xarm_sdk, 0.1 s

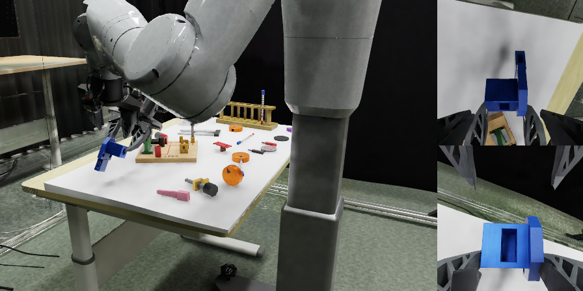R 460 53 91, -1 83 -56, 95 18 25, 48. L 437 98 147, 31 -29 -91, 95 19 26, 58. Camera -139 736 389, 41 -85 -32, -90 -43 0
right.set_servo_cartesian([459.8, 53.2, 90.8, 155.9, -52.2, 120.2])
right.set_gripper_position(516)
left.set_servo_cartesian([437.2, 98.0, 147.0, 164.2, 19.8, 96.2])
left.set_gripper_position(627)

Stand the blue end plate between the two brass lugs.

right.set_servo_cartesian([460.1, 46.8, 92.2, 156.8, -51.7, 120.0])
right.set_gripper_position(35)
left.set_servo_cartesian([437.1, 97.8, 147.1, 164.3, 19.8, 96.2])
left.set_gripper_position(641)
